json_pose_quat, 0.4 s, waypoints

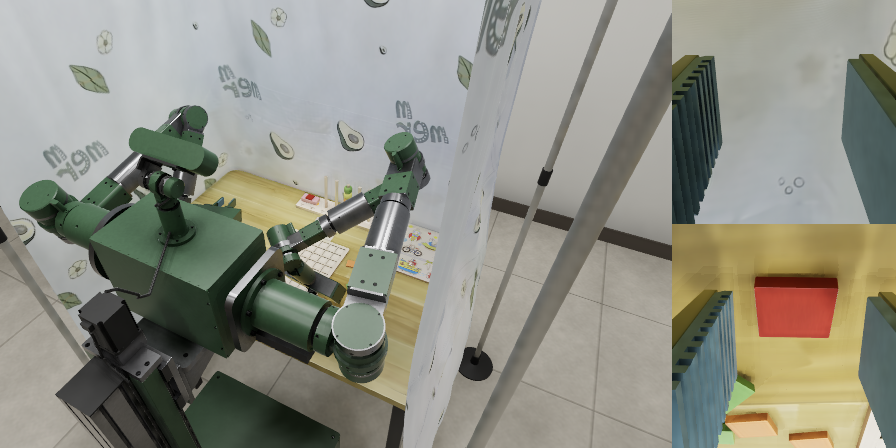R 303 -144 34, 50 -6 -86, 10 99 -1, 34. L 426 279 110, 92 28 -27, -29 96 0, 33. Camera -395 -529 997, 66 34 -67, 46 -89 0
{"right": {"position": [0.303, -0.144, 0.034], "rotation": [0.260, 0.049, 0.964, -0.017], "gripper": 0.034}, "left": {"position": [0.426, 0.279, 0.110], "rotation": [0.597, -0.119, 0.788, 0.089], "gripper": 0.033}}

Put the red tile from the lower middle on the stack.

{"right": {"position": [0.325, -0.145, 0.021], "rotation": [0.262, 0.052, 0.964, -0.018], "gripper": 0.033}, "left": {"position": [0.426, 0.278, 0.110], "rotation": [0.595, -0.120, 0.789, 0.089], "gripper": 0.032}}
